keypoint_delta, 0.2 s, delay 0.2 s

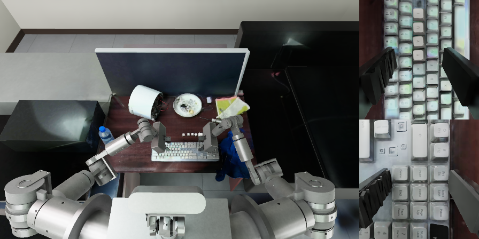R 132 1252 611, -40 91 1, 1 0 100, 55. L -72 1218 589, 40 92 0, 0 0 -100, 46. Camera 1289, 0 84 54, 100 0 0

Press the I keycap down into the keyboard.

R500500500500500505500501494 L494500500500500504500500495
